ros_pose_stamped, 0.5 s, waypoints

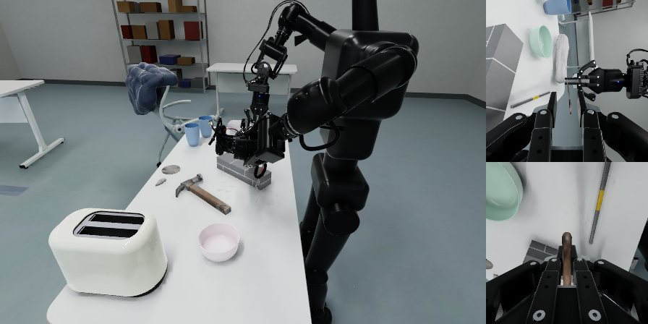R 330 -201 137, 12 37 -92, -98 18 -5, 12. L 367 39 205, 15 -95 -26, -10 -27 96, 27. Camera 283 904 572, 8 -87 -48, -100 -10 0
right_pose: {position: {x: 0.3303, y: -0.2006, z: 0.1371}, orientation: {x: -0.631, y: 0.750, z: 0.106, w: 0.168}}
right_gripper: {position: 0.0118}
left_pose: {position: {x: 0.3674, y: 0.0391, z: 0.2046}, orientation: {x: 0.793, y: 0.003, z: 0.090, w: 0.602}}
left_gripper: {position: 0.0269}

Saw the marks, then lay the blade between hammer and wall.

right_pose: {position: {x: 0.3303, y: -0.2007, z: 0.1372}, orientation: {x: -0.628, y: 0.752, z: 0.107, w: 0.167}}
right_gripper: {position: 0.0000}
left_pose: {position: {x: 0.3679, y: 0.0381, z: 0.2043}, orientation: {x: 0.794, y: 0.005, z: 0.088, w: 0.602}}
left_gripper: {position: 0.0000}
